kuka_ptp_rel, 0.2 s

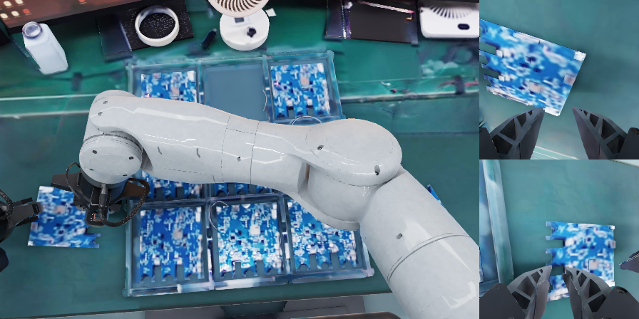R joints -28 -102 3 -65 -16 -13 65, 299 271 45, -17 39 -91, 13 92 37, 19. L joints 69 17 -26 -117 66 -18 -10, 303 394 44, 41 -13 -90, -15 97 -20, 33. Camera 88 24 805, 35 -2 -94, -7 -100 0

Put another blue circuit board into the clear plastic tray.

R: PTP_REL {A1 -0.60, A2 -0.28, A3 -0.56, A4 1.11, A5 -0.53, A6 -0.61, A7 -0.88}
R: GRIP(18.9)
L: PTP_REL {A1 0.42, A2 -1.29, A3 0.35, A4 0.96, A5 0.70, A6 0.48, A7 -0.05}
L: GRIP(33.6)
